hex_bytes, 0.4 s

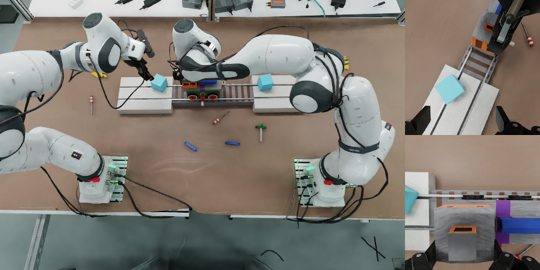R -81 977 646, -2 100 1, 100 2 1, 73. L -256 891 648, 28 95 13, 42 0 -91, 88. Camera 1157, -2 93 36, 100 2 0

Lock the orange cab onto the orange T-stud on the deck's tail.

7FF7FF813800800800A0E800800800800800800000
